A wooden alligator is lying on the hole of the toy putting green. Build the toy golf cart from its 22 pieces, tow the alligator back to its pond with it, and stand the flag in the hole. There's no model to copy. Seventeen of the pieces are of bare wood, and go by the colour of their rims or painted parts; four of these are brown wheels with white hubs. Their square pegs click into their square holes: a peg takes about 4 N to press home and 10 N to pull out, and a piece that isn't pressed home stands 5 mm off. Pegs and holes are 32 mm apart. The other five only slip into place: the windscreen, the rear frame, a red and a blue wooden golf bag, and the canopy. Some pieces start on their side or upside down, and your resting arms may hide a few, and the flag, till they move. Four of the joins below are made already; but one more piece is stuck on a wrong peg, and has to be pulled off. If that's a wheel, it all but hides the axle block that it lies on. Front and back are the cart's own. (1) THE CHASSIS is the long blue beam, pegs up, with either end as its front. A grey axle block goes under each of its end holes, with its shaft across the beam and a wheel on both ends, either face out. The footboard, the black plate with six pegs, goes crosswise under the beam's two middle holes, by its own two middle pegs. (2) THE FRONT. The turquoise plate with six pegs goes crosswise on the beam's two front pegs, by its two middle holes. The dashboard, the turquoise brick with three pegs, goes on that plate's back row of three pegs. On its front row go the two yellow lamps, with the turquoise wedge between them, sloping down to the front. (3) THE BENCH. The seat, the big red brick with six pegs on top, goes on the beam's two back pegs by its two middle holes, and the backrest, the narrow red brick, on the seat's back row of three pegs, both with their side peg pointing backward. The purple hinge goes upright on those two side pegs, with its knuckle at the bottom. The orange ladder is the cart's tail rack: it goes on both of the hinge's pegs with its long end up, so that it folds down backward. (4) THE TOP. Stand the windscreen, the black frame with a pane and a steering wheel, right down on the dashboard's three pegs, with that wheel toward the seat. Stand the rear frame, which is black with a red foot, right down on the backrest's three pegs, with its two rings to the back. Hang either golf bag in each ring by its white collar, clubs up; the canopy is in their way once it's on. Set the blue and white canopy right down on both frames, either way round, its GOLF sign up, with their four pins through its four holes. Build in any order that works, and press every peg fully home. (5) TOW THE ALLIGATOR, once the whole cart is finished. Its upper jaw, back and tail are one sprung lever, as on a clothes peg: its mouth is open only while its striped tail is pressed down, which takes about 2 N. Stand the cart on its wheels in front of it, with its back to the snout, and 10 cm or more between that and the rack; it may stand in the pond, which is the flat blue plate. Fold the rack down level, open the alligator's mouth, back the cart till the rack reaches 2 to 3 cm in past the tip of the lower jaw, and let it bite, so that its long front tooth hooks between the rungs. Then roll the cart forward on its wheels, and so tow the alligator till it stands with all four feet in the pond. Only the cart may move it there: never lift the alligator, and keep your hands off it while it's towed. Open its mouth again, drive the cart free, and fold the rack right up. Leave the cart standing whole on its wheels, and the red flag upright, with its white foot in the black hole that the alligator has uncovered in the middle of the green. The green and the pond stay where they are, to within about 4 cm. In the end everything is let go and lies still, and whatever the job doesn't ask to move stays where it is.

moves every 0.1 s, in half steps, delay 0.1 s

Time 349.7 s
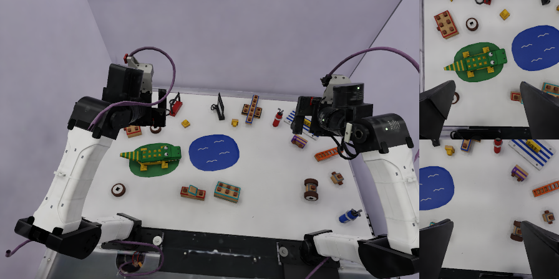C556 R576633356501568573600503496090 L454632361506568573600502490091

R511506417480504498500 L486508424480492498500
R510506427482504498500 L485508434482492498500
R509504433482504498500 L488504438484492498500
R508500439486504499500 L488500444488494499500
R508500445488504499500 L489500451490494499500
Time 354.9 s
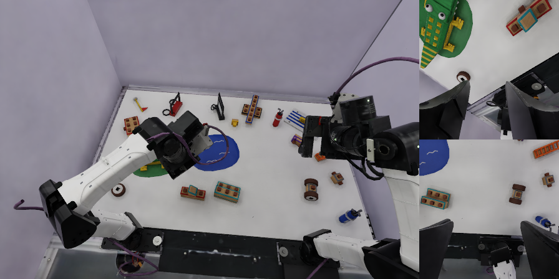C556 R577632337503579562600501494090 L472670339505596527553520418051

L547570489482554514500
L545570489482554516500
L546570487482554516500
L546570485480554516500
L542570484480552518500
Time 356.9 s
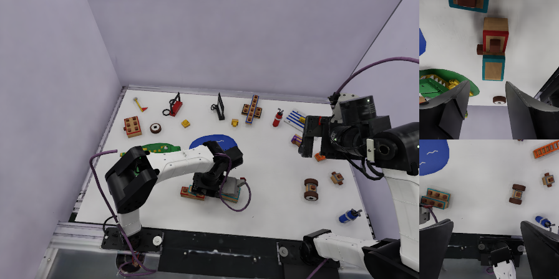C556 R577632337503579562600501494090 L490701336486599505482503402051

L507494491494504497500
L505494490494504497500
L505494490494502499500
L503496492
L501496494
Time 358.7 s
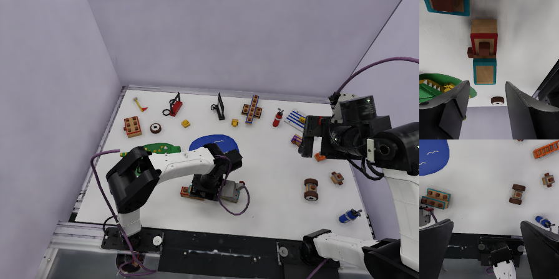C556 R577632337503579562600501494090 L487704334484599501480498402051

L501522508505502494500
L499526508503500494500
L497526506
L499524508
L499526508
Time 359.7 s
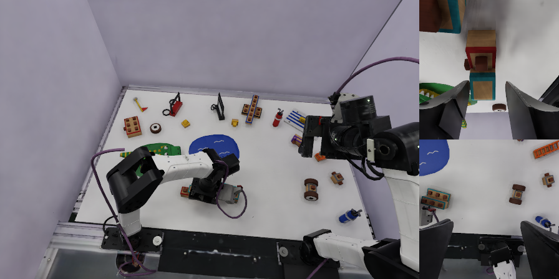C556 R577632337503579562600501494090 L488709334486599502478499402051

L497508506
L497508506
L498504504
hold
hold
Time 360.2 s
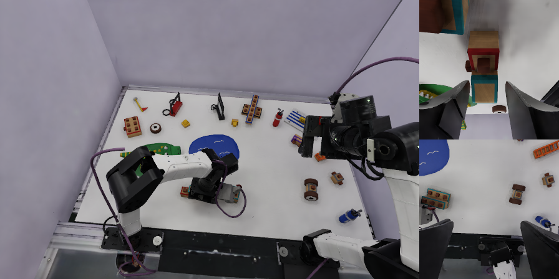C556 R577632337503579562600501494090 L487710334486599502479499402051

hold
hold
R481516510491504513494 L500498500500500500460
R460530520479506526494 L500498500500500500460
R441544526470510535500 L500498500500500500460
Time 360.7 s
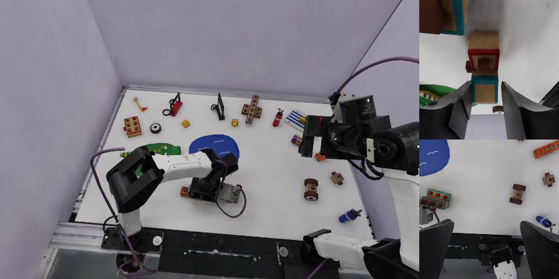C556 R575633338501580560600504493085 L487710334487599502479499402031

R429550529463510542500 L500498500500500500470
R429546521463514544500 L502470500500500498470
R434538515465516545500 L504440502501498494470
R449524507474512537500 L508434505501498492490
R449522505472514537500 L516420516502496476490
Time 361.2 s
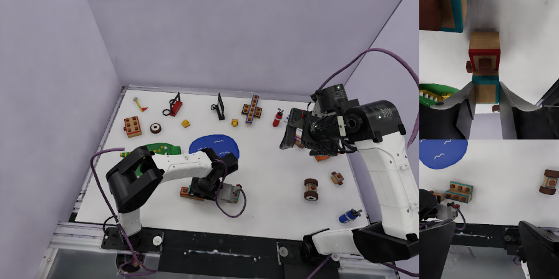C556 R564642344488590543596521482085 L487707335487599502480499402031

R447524507468514539500 L524416521504494464490
R440530512461518542500 L526420525503492456490
R438532512457520544500 L535420528503492450490
R439528510457520544500 L543428529502492446490
R441520508457522544500 L547432529502494444490
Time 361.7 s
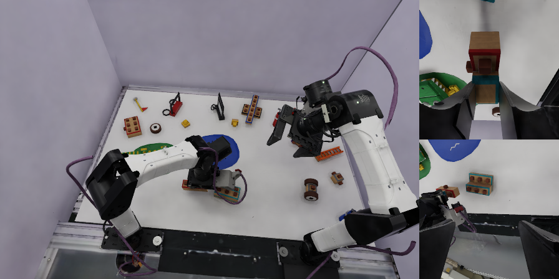C556 R556648347474593527588534466085 L489696338508600502487503401031

R443516508457522544500 L555434534504494440490
R445514510455524542500 L559434534506494438490
R447512511455524542500 L561434534506494438490
R447508511453524541500 L559438534506494438490
R451504511453526541500 L557444532504494438490
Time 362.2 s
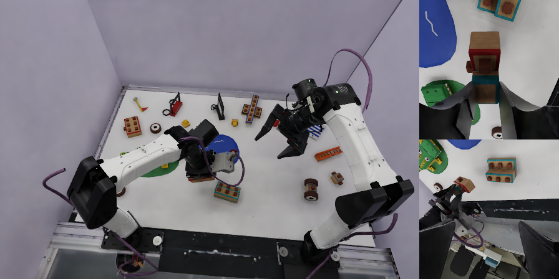C556 R547653351459591511574540446085 L494687344538592505496507400031

R453502511451526541500 L557446530505494436490
R457500512451526541500 L559444532507494436490
R458498514449526541500 L563438533507492434490
R460494516450526539500 L565434537507492432490
R462492518450528539500 L565434537507490430490
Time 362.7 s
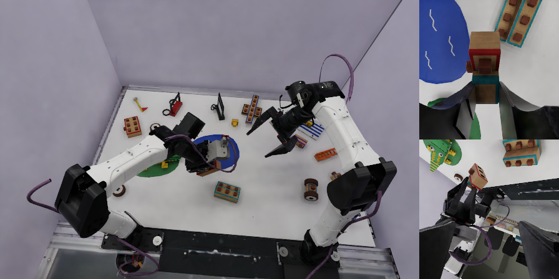C556 R541657356444583497557536426085 L499683349563578508504507400031

R464490518448528539500 L562432539507490430490
R468488519448528539500 L562430539509492431490
R471488525446528539500 L562424541509492429490
R475488528445528541500 L562422543511492429490
R477486530445528541500 L560420540513492429490
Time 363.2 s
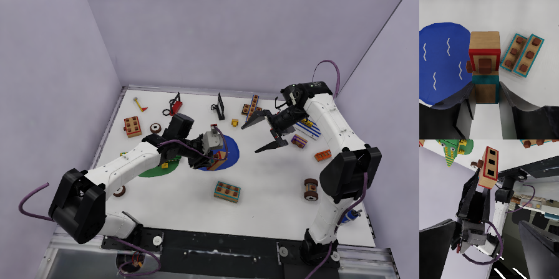C556 R536660362431571487539522411085 L505681355582555514516502401031

R481484528446528539500 L558418540515494431490
R484480520456522532500 L549420533516496443490
R483482512467516527500 L541428530515498451490
R483484504475512524500 L534440526512500459490
R484488500478510522500 L528456521510500465490
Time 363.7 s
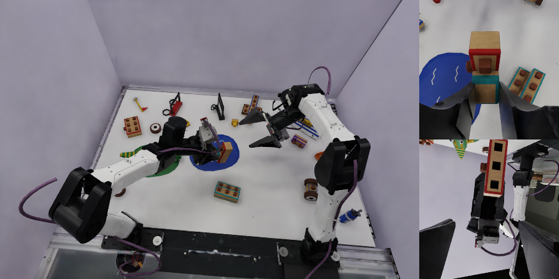C556 R533661367422560484527510404085 L510676359593531521521501402031

R484498498478510520500 L524464519509500471490
R484504496476508518500 L522462516511500473490
R485506494476508516500 L520460516511500473490
R483500494478506516500 L519462514511498473490
R485500490478504516500 L515464512508500479490
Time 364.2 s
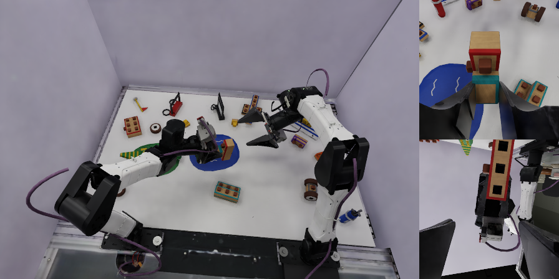C556 R532662369419557486522507403085 L513676361595522522523499403031

R487496487480502514500 L513464509510500483490
R491496487480502514500 L511462509510500485490
R492498485481502512500 L509466507509500487490
R492498485481502512500 L509470507507502489490
R493498485481502512500 L508476505507502491490
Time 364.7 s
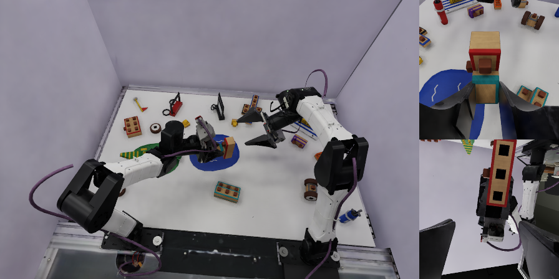C556 R531662369418556485522506403085 L514674362596517523523499403031

R493494485483500512500 L506482503505502494490
R495492489487500509500 L504486504504500496490
R497494492489500507500 L502490504
R499496494494500503500 L502494502
R501498494 L500496502
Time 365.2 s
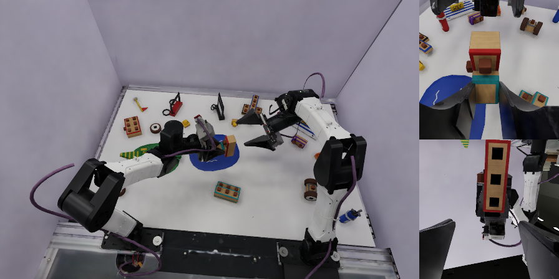C556 R530662368415550482521501402085 L514673362596514522523500403031

L500496502
hold
hold
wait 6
R488514497
R475530493
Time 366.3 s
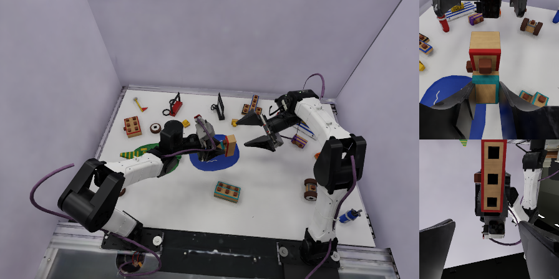C556 R530662367415549481521499402085 L514672362596514522523500403031

R461540492502498498500
R456534495
R467512505510502501500
R477508510510504501500
R481502510512504501500
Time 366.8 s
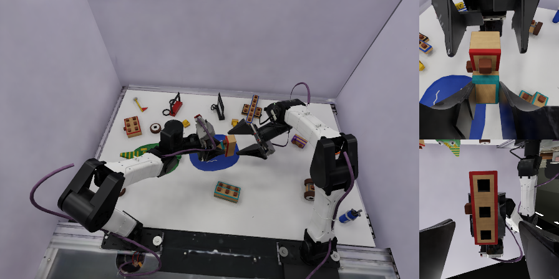C556 R523672364416550477523493403085 L514673362596514522523500403031

R481502508512504503500
R483496504510502503500
R485490507512502503500
R485486508512504503500
R485490507510504503500
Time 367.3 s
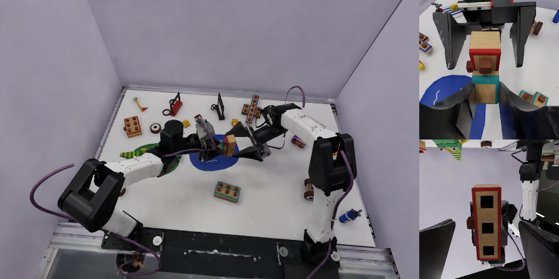C556 R521676364416550478523494403085 L514673362596514523523500403031

R483492504510502503500
R483490504510502503500
R487486507512502503500
R493484507510502503500
R495478508510502503500
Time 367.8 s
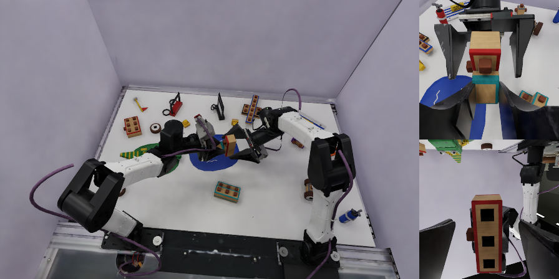C556 R518678363416550477523494403085 L514672362596514523523500403031

R497478508510502503500
R497478508510502503500
R497478506510502503500
R497478506508502503500
R500484504506502501500
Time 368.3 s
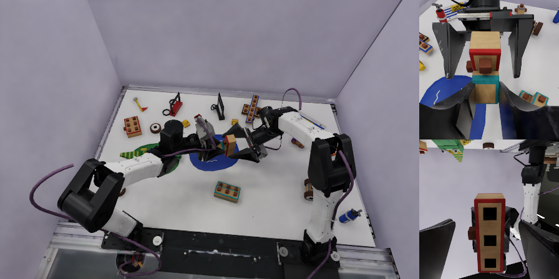C556 R518676364416550480522497402085 L514672362596514523523500403031

R500492502
hold
hold
hold
hold
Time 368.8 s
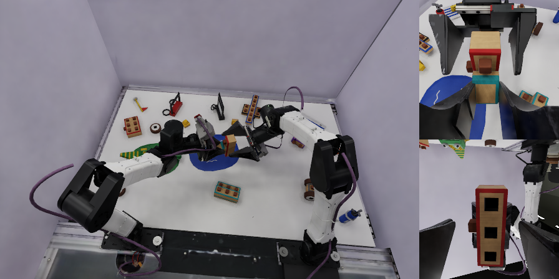C556 R518675364416550481521498402085 L514672362596514523523500403031

hold
R500502500500500500460
R500502500500500500460
R500502500500500500460
R500502500500500500460
R500502500500500500460
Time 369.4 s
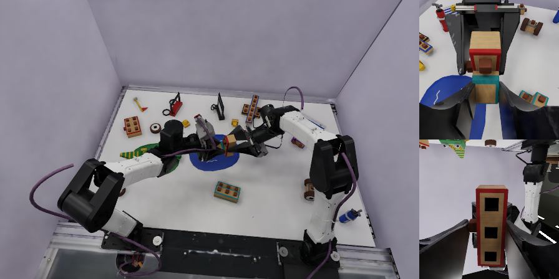C556 R518675364416550481521498402043 L514672362596514523523500403031

R500502500500500500460
R500502500500500500460
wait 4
R508508505500502496490 L498506500498498500490
R517512510501504494490 L492512501496498502490
R525516515501506492490 L488518503494496503490
R532520519501508488490 L484524502491496505490
R534522522501510488490 L482528502489494505490
R540524524501510486490 L478532502487494507490
R543528529502512484490 L476534501487494509490
R549528531502514482490 L474538503485492508490
R549528531502514484490 L474538501485492508490
R553530532502514482490 L472540503483492508490
R557532534502516480490 L470544503483492510490
R559532536502516480490 L468544503483490510490
R562534539502516480490 L468546503481490510490
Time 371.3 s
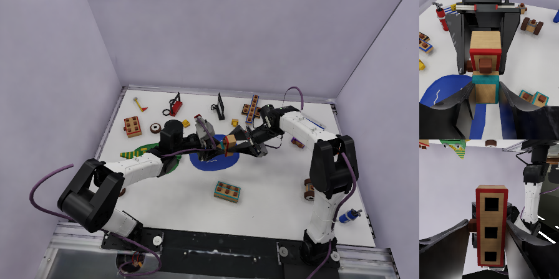C556 R518675364416550481521498402042 L514673362596515523523499403031

R561532536502516480490 L468546503483490510490
R549528529502514484490 L476538498485494508490
R521516508499504490490 L490536485487500507490
R502510496 L494538483487500507490
R502504498 L494536483487500507490
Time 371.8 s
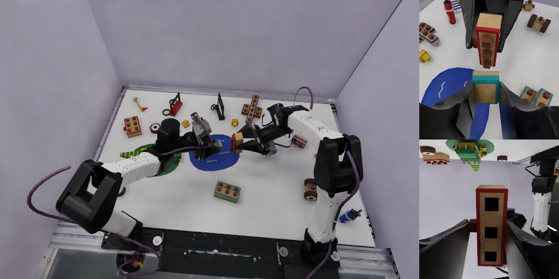C556 R527679370419557489512498401042 L510674365595517527528497404031

L493534485487500505490
L495526489492500503490
L499512494
L500504498
hold
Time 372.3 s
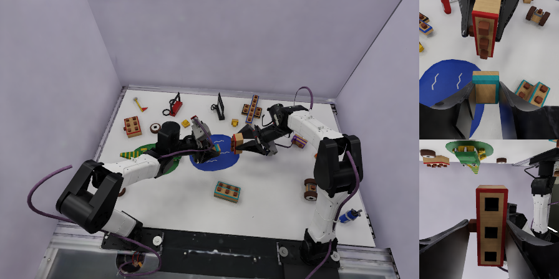C556 R527680370420558488512497401042 L509678363594521526528494404031

hold
R498498504
R498498504
hold
hold
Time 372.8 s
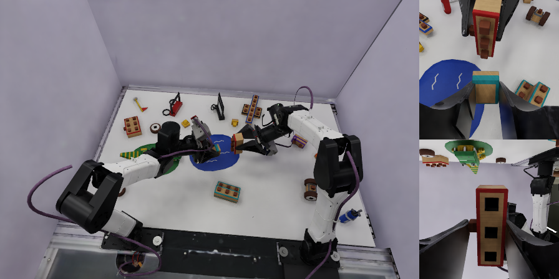C556 R527679370420558488513498401042 L509678363594521526528494404031

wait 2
R529502513500508500490 L494504495496498504490
R556502524500516500490 L487506491491496509490
R581502535498524500490 L481510486489492513490
R573502530498522500490 L483506488491494511490
R574502524498522500490 L491508489488490515490
R573502518498522500490 L499516490484488520490
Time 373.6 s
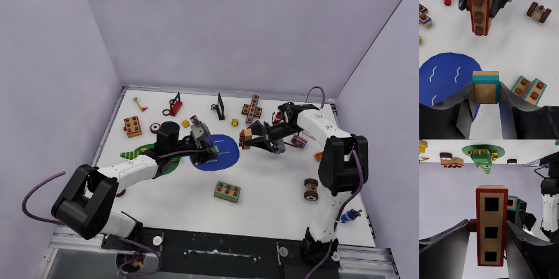C556 R538679376419558498501498400042 L507679361592526528532490406031

R581502518496524500490 L505518488479486524490
R567500515498520500490 L509504495486490519490
R573494518500522500490 L508496499488488519490
R573494518498522500490 L508496499486486521490
R582494521498524500490 L511498495484484522490
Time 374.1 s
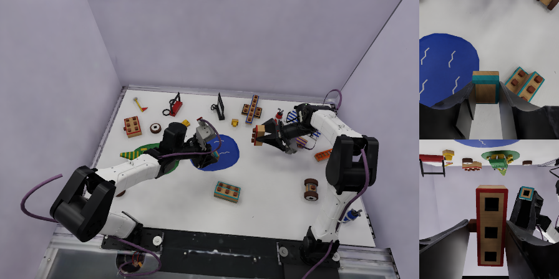C556 R550680381419559507489496401042 L508684359586541530540484410031

R565494515498520500490 L508494497488486517490
R571494517498522500490 L504502496486486519490
R572494522498522502490 L504506496482484520490
R582494527498526502490 L511504495480484522490
R568494523498522502490 L510502499484486518490
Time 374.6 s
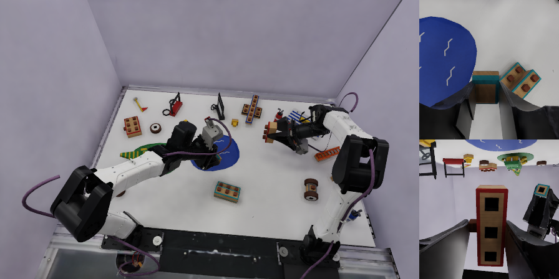C556 R564680385421559518476497403042 L510684357579553532548481414031

R545496517496516502490 L509514495479484524490
R517500508496508502490 L509522489473480531490
R502502502494504501490 L516522486468478537490
R502504502494504501490 L514524483466474539490
R502504502494504501490 L506530481466472541490
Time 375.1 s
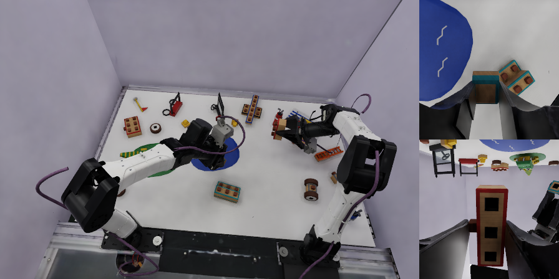C556 R570679387422559523470498405042 L514687355566569530559477422031

R502504500494504501490 L500532478463472542490
R502504500494504501490 L501532476463472544490
R502504500 L503528474463472544490
R500504500 L501528472463472544490
R500504500 L497528470463472544490
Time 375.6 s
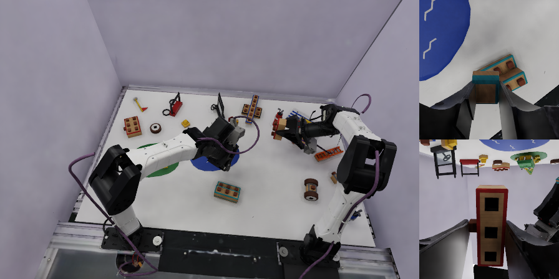C556 R570679387422559523468495405042 L519692352545587522574478437031

L493528467461472546490
L492526465461472546490
L492524463461474546490
L490524459461474548490
L488522459461474548490
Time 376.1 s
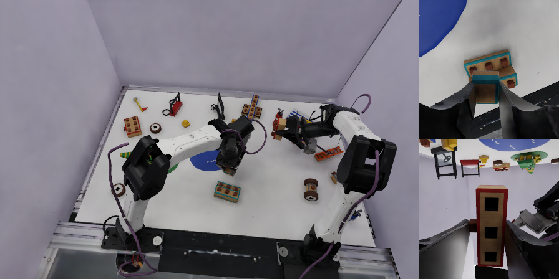C556 R570679387422559523468495405042 L523697349522597507587484453031

L488522457461474548490
L480522460468480541490
L476518461474486534490
L471514465481492526490
L481508474486494519490
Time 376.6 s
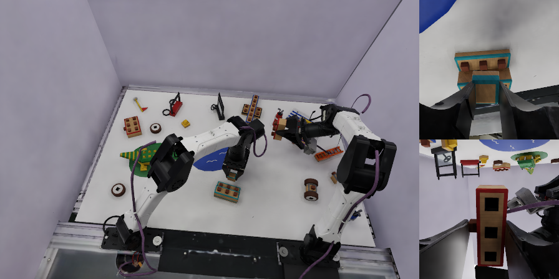C556 R570679387422559523468495405042 L524703346504600494594494466031

L486508478488496517490
L490512481488496515490
L490512481488498515490
L490508481491498513490
L490500483491500509490
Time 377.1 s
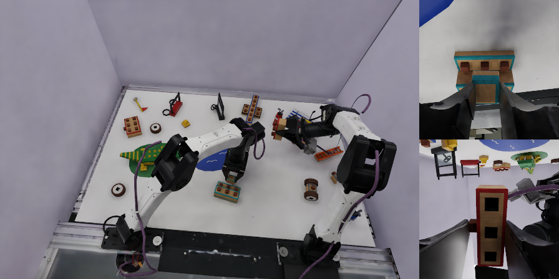C556 R570679387422559523468495405042 L524706346500600491595497469031

L490494483493500507490
L490494485493502507490
L490494485493502507490
L490494485493502507490
L492494485493502507490
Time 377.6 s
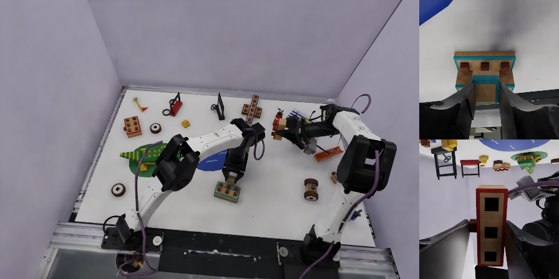C556 R570679387422559523468495405042 L524705345499600490595498469031

L493498487495502506490
L495500491
L494502495
hold
hold
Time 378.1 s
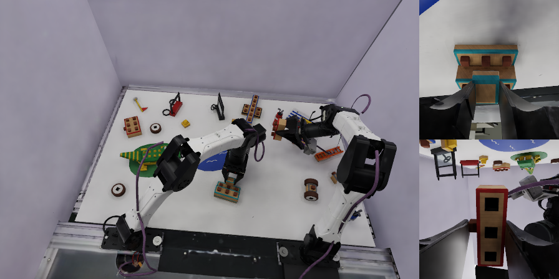C556 R570680387422559523468495405042 L523705343497599488595499468031

hold
L498502496
L495502489
L494504483
L496502483
L505494492
L508488497505498494490
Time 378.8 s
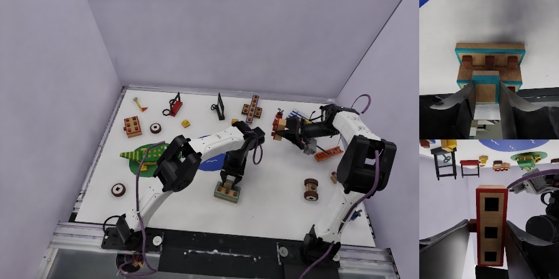C556 R570680387422559523468495405042 L521707341494599486595502468031

L508484499505498494490
L506484501505498494490
L506484501505498494490
L506484501505498494490
L506484501505500494490
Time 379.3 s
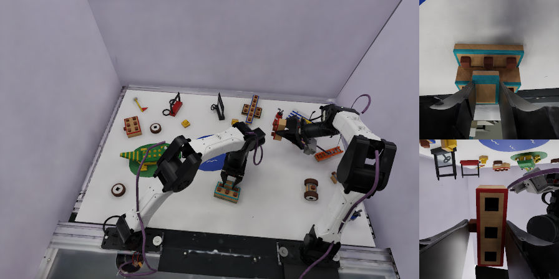C556 R570680387422559523468495405042 L522707341494599486595501469031

L504486500
L502492502
hold
L498504502
L498506502
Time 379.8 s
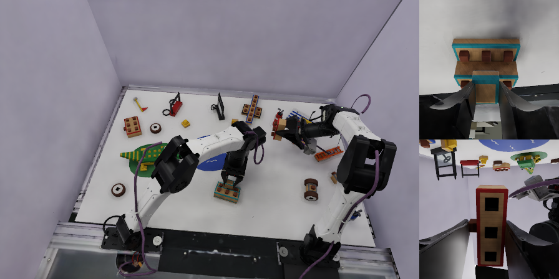C556 R570680387422559523468495405042 L522705341496599488595500468031

L498504502
L500504502
L500504502
L500504504
L500504502
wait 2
L500512504
L500520504
L500524504
L498524502
L498524498
L500526496
L499530492
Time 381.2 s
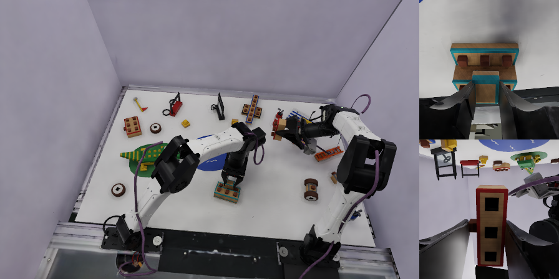C556 R570680387422559523468495405042 L523707341497599489595499468031

L499532492
L499528494
L498520496
L500516496
L498516496
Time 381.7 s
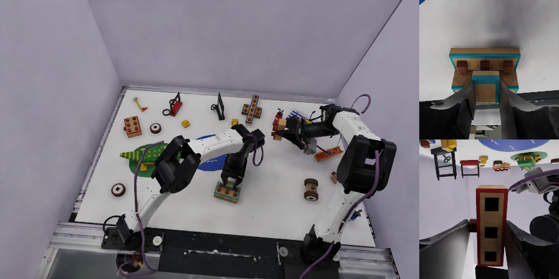C556 R570680387422559523468495405042 L522709341497599489595499468031

L496516496
L496516496
L496514496
L496512496
L498510496
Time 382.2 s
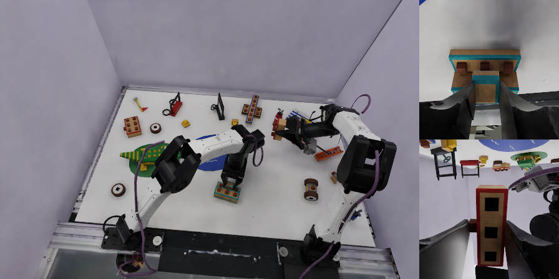C556 R570680387422559523468495405042 L522710341497599488595499468031

L498506496
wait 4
L500502498
L498506500498500502490
L498508500
L498510500
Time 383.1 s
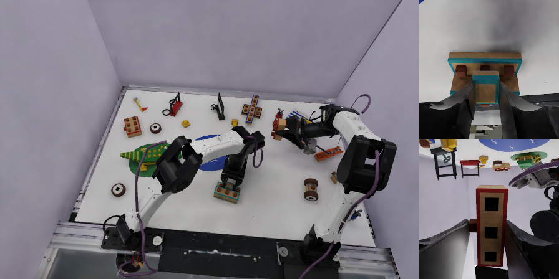C556 R570680387422559523468495405042 L522711340496599488595500468031

L498508500498500502490
L498510500
L498510500
L498510500
L498510500
L498510500
L498510500
L498510500
L498510500
L498508500
L498508500
L498508500
L498508500
L498508500
L498508500
L500504500
L500498500500500500490
L502494502
L504490502502500496490
L504490502
L504490502
L502490502
L502490502
L502490502
L502490502
L502490502
L502490502
L502490502
L502490502
L502492502
L502492502
L502492502
L499490506502500500490
L497488510
L499490510
L501490510
L503490506
L503490506
L503490506
L503490506
L502492504
L498496502
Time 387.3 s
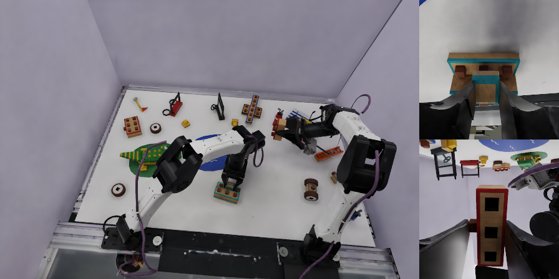C556 R570680387422559523468495405042 L523710341497599489595499468031

hold
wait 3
L496502500
L494504497
L494504497
L494504497
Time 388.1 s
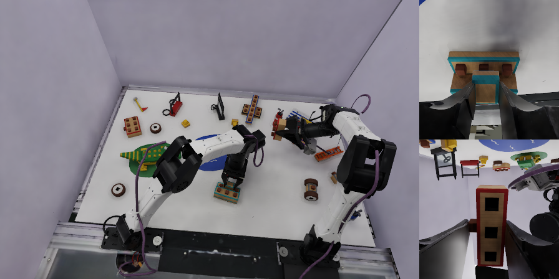C556 R570680387422559523468495405042 L523710341496599488595500468031

L496504500
L496502500
hold
hold
L502496502
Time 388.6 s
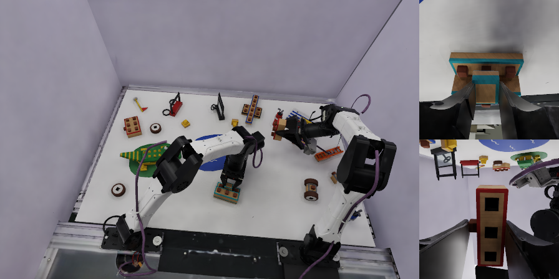C556 R570680387422559523468495405042 L522711340495599488595501468031

L502496502
L502496502
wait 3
L500504500500498502490
L500508500
L500510500498498504490
L498514500
L498516500
L500518500
L500518498
L498518498
L496518498495498506490
L496518496495498506490
L498518498495498506490
L500518498
L500518498
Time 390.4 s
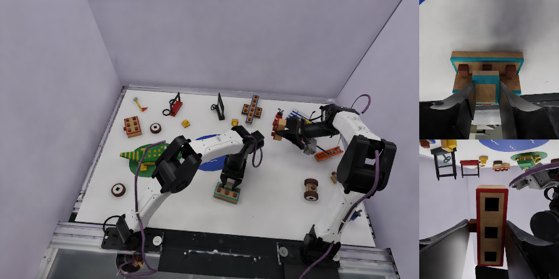C556 R570680387422559523468495405042 L521711340495599488595501468031

L502514498
L502510500
L502508500
L500508498
L498508498
